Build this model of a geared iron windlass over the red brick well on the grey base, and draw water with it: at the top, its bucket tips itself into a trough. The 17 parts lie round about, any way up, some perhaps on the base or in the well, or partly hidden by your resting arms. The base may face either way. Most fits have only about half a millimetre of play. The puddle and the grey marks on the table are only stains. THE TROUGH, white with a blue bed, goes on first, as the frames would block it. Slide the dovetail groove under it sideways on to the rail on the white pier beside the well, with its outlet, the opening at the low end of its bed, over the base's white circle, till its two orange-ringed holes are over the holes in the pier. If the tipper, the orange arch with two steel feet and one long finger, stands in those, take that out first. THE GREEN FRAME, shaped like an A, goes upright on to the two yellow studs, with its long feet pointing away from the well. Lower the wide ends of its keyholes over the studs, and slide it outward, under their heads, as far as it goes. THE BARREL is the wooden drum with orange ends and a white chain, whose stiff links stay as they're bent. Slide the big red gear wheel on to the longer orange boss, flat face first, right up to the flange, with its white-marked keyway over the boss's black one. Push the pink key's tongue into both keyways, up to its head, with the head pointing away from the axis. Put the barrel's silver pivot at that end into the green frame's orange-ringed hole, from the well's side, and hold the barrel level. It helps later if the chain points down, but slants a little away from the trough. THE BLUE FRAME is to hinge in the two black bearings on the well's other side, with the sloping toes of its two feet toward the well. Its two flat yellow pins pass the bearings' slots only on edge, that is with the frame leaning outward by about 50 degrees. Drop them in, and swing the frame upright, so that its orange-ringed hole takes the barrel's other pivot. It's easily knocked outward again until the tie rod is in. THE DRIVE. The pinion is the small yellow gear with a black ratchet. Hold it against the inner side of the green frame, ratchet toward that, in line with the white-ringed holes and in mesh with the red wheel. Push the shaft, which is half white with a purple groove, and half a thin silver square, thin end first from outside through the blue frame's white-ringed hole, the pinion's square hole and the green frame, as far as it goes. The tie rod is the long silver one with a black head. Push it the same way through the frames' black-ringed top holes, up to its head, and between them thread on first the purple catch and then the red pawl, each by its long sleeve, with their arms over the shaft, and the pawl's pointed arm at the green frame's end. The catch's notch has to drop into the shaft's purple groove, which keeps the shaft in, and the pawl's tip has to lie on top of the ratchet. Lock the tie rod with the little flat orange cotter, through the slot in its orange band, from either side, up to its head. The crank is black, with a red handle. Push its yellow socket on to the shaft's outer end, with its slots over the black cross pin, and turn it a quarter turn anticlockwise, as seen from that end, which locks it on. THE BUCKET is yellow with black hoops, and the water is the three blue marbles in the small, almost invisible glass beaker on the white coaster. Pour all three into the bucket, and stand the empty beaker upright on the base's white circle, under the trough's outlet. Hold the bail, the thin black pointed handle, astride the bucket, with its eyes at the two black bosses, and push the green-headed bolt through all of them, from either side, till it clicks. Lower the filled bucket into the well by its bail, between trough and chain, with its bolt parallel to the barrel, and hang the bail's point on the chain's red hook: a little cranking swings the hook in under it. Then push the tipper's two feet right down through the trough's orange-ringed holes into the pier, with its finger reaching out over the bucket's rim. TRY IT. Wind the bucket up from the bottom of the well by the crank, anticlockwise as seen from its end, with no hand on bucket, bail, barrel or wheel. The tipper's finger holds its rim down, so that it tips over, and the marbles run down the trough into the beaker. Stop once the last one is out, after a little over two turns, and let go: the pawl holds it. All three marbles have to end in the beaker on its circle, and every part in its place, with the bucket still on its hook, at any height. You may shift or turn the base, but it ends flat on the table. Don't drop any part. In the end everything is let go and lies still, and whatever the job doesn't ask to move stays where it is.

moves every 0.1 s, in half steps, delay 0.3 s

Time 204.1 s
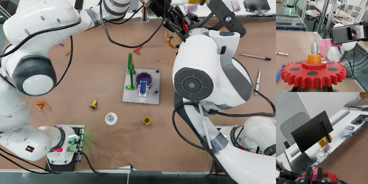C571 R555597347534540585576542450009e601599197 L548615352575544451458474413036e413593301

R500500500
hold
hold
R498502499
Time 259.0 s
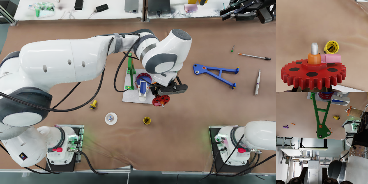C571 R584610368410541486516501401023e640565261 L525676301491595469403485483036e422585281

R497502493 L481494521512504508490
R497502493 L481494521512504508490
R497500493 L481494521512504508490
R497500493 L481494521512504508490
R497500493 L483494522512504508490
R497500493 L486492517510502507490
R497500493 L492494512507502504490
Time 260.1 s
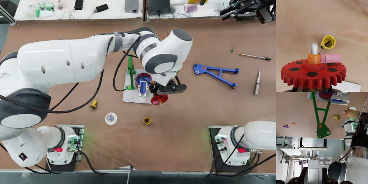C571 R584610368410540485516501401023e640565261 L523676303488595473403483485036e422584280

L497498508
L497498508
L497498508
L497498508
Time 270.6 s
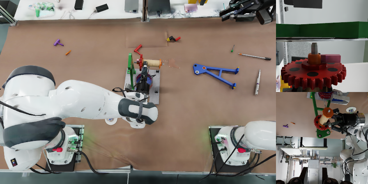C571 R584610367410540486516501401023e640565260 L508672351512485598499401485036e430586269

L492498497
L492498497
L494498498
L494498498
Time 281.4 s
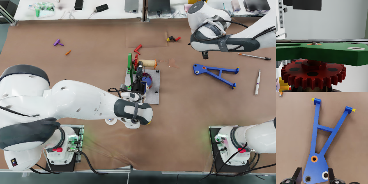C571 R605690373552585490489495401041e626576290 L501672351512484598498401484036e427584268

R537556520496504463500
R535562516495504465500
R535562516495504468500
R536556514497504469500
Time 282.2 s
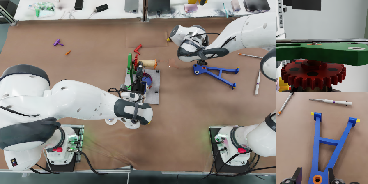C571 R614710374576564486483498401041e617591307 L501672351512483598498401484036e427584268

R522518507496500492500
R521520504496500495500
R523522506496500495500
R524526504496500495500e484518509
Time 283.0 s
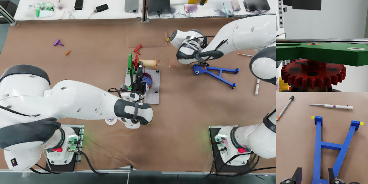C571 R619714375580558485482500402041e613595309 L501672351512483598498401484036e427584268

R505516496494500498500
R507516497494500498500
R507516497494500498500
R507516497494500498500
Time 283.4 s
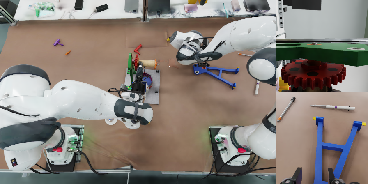C571 R620715375581557486483500401041e612595309 L501672351512483598498401484036e427584268

R507516497494500498500
R507516497494500498500
R506514499
R503510499
R499506502
R497500505
R497498505
R497498505
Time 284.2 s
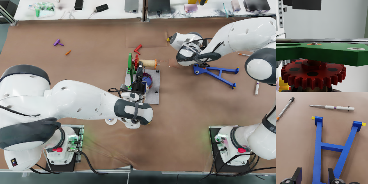C571 R621717374582556485483499402041e612596310 L501672351512483598498401484036e427584268

R497498505
R497498505
R497498505
R497498505
R497500505
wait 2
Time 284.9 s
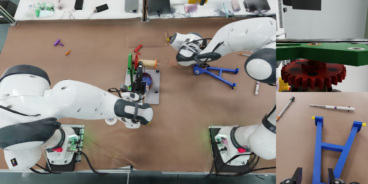C571 R621717374582556485483498401041e612597310 L501672351512483598498401484036e427584268

hold
hold
R505506496
R512510496
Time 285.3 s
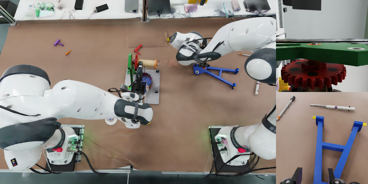C571 R621716375581556485483498401041e612597310 L501672351512483598498401484036e427584268

R518512495
R521514494
R523516494
R527516492
R528516490e497490491
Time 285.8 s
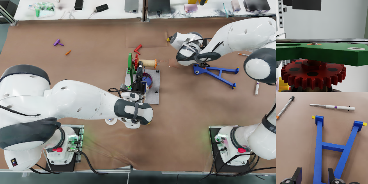C571 R622718375581556484483497402041e611597310 L501672351512483598498401484036e427584268

R531516490e495490489
R529514488
R524514485
R524514482
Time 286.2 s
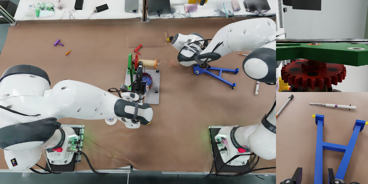C571 R625720375581556484482497402041e611598311 L501672351512483598498401484036e427584268

R526514483
R527514485
R528516487e497490491
R528516487e495492489
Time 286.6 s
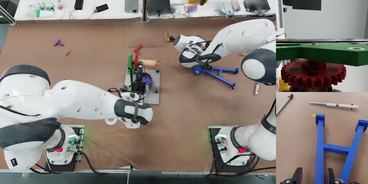C571 R628722375581556484482498402041e611598310 L501672351512483598498401484036e427584268

R526514486
R518510483
R516510484
R517510485
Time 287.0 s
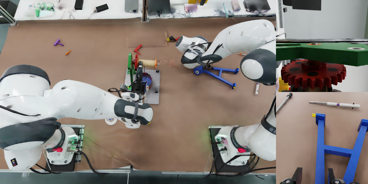C571 R632725374581556484482498402041e611598310 L501672351512483598498401484036e427584268

R514508486
R516508487e491492489
R516510487e489494488
R512508486
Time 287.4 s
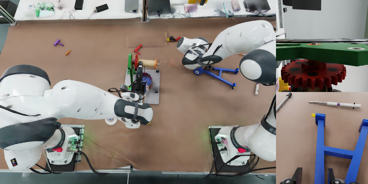C571 R633726374581556484482498402041e610598310 L501672351512483598498401483036e427584268

R507506486
R504504486
R504502486
R506502487
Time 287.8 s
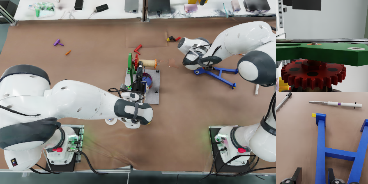C571 R635727374581556485483498402041e609598310 L501672351512483598498401483036e427584268

R504498491
R502496494
R500496493
R499496494
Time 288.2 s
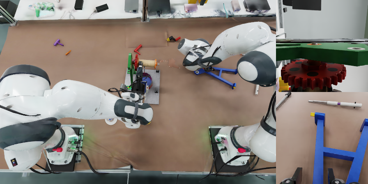C571 R636728373581556484483498402041e608598310 L501672351512483598498401483036e427584268

R499496494
R500496493
R500496493
R500496493
R499496494
R501496496
R501494496
R501494496
R501494496
R501494496
R501494496
R501494496
R501494496
R501494496
R499494497
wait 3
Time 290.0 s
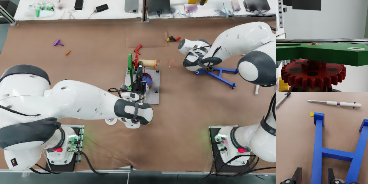C571 R636728372581556484483497401041e608598309 L501672351512483598498401483036e427584268

hold
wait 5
R500500500502500501460
R500500500502500501460
R500500500500500500460
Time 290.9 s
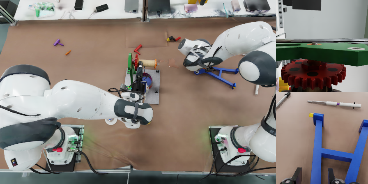C571 R636727372581556485483498401041e609597309 L501672351512483598498401483036e427584268

R501500498500502500476
R503500499500502500484
R502500501500502500484
R503500499500502500484
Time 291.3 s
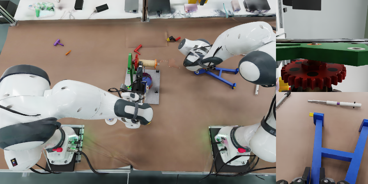C571 R636727372581557485483498401016e609597309 L501672351512483598498401483036e427584268

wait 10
R500478500
R500458500
R499426502
R498396499500498500490
R491362492502498508490
R481340485501496517490
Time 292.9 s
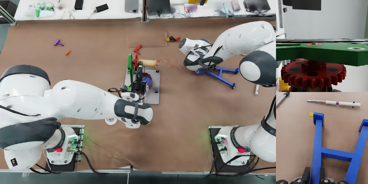C571 R636726372580557484482498402016e609596308 L501672351512483598498401483036e427584268

R468328476504494529490
R457326471505494539490
R451344465508492546490
R448362466510492550490
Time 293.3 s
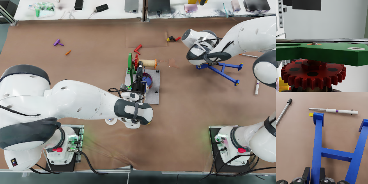C571 R634710374577562485481500402016e614587300 L501672351512483598498401483036e427584268

R448388470512490551490
R447408474513490552490
R445422478513490552490
R443428481513490552490
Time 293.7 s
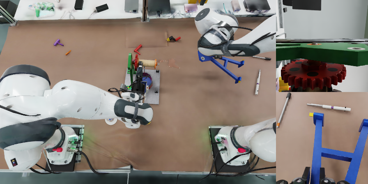C571 R625688371560579489481501402016e625573283 L501672351512483598498401484036e427584268

R443434484513490552490
R445436485516490552490
R445440485516490552490
R445444485516492552490
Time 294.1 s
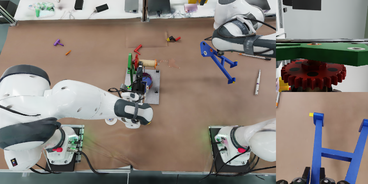C571 R616676367535593495482502402016e634567268 L501672351512483598498401484036e427584268

R445448485516492552490
R443450484516492552490
R441454484519492551490
R437456482519492551490
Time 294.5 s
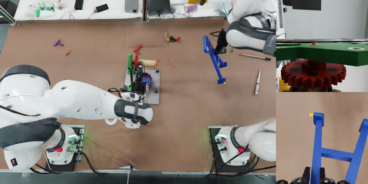C571 R607669365508600502483504402016e641565256 L501672351512483598498401484036e427584268

R436458481518492553490
R434460480518490553490
R433464482519492554490
R433466482519492554490
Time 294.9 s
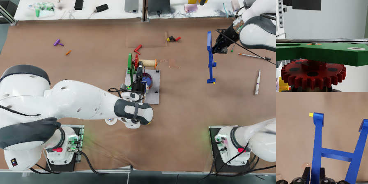C571 R599664363481598509482506402016e648565248 L501672351512483598498401484036e427584268

R431468480519492554490
R431470480519492554490
R431472480519494554490
R431472480519494554490
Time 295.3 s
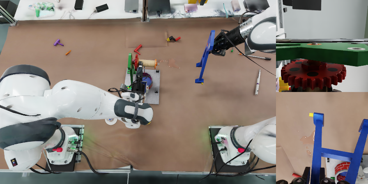C571 R590661361455588516482508402016e655567243 L501672351512483598498401484036e427584268

R431476480518494556490
R431478480518494556490
R430482482518494556490
R430484482520494557490
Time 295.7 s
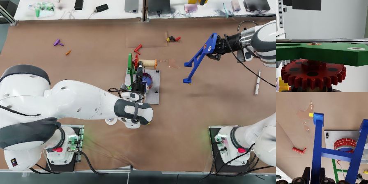C571 R581661359433571521481510402016e665570244 L501672351512483598498401484036e427584268

R430492482519494558490
R431496485519494561490e610586612
R434504487518494560490e590588613
R440510493518496556490
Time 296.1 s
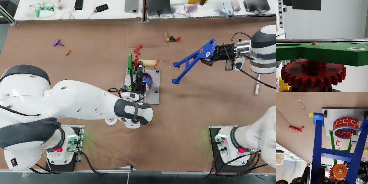C571 R572664356417550524479512403016e678575254 L501672351512483598498401484036e427584268

R449518504517498550490
R454524515516500544490
R464530524514500536490
R470532530514502529490
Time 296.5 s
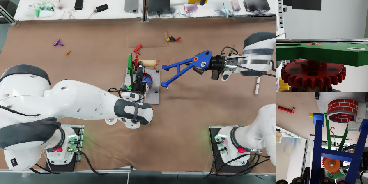C571 R564672350406526524478512403016e689585271 L501672351512483598498401484036e427584268

R477526535513502523490
R483504537512504518490
R489498538512504515490
R492494538511504512490
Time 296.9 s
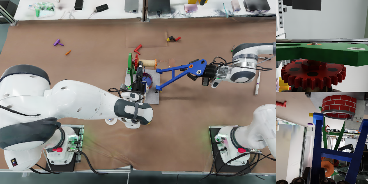C571 R559683348403511523478511403016e692594285 L501672351512483598498401484036e427584268

R494496537512504511490e507532526
R494496537513502509490
R493492536513502509490
R494490534513502506490
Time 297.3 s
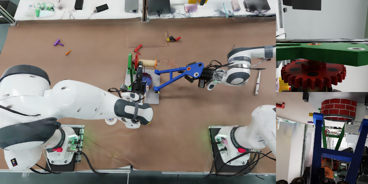C571 R558688348403508524477510403016e693601292 L501672351512483598498401484036e427584268

R494490534513502506490
R494490534512502508490
R495492535512502508490
R494486534513502509490
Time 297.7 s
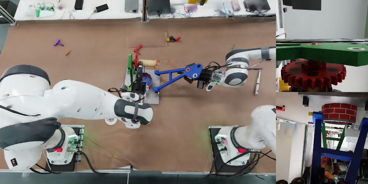C571 R558691348403507524477510403016e693603294 L501672351512483598498401484036e427584268

R494480534513500509490
R495476533514500507490
R497474534514500507490
R498474532514500507490
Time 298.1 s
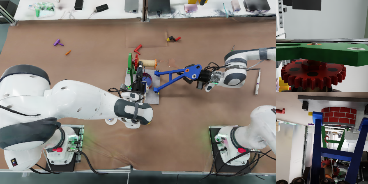C571 R558694348403508524476509403016e692604296 L501672351512483598498401484036e427584268

R496474531514500507490
R496474531514500507490
R496474531514500507490
R496474531514500507490
R496474531514500507490
R497478527511500505490
R498486518507500504490
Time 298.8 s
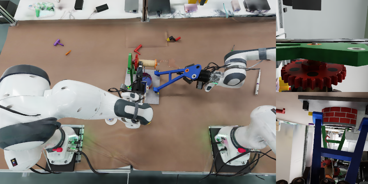C571 R558694348403507525476509403016e693605296 L501672351512483598498401484036e427584268

R497492508
R497494501
R498496499
hold
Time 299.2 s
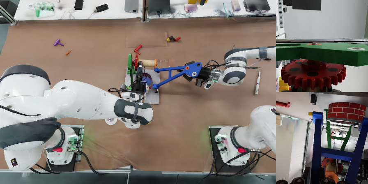C571 R558691352403504525476513404016e693606297 L501672351512483598498401484036e427584268

hold
hold
R500502500
R500506500
R500510500501500503490
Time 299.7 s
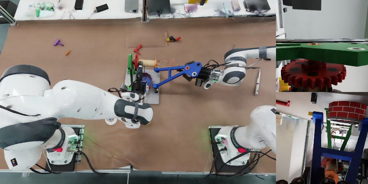C571 R557691352403503525476514404016e694607297 L501672351512483598498401484036e427584268

R500512500
R500512500
R499512502498500503490
R499512502
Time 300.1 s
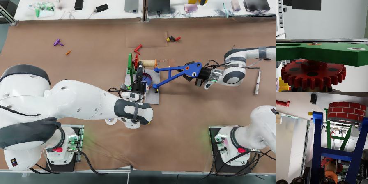C571 R558691352403503525476514404016e694607297 L501672351512483598498401484036e427584268

R499512502499498504490
R499508502
R498504503
hold
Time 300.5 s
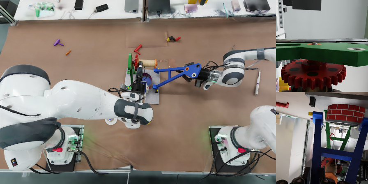C571 R558694352403502524476513404016e694609299 L501672351512483598498401484036e427584268

hold
hold
hold
hold
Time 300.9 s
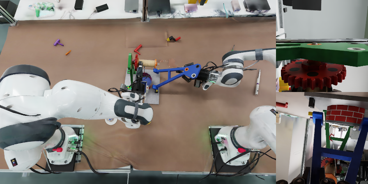C571 R557695352403500524476513404016e694611300 L501672351512483598498401484036e427584268

R502502501
R503506499
R503510499
R501512498
R500508500
R499504502
hold
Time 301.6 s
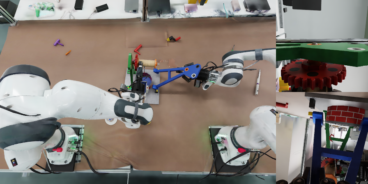C571 R558696352403500524476513404016e694612300 L501672351512483598498401484036e427584268

hold
hold
hold
R500502500
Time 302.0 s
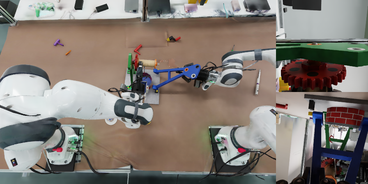C571 R558696352403500524477513404016e694612300 L501672351512483598498401484036e427584268

R500504500
R500506500
R500506500
R500506500
R500506500
R500506500
R498508499
R498508499
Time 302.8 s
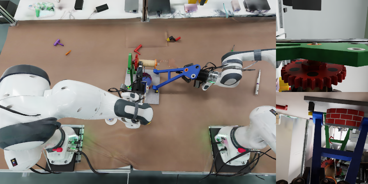C571 R558697352403500524477512404016e694613301 L501672351512483598498401484036e427584268

R498508499
R498508499
R500508500
R501508498
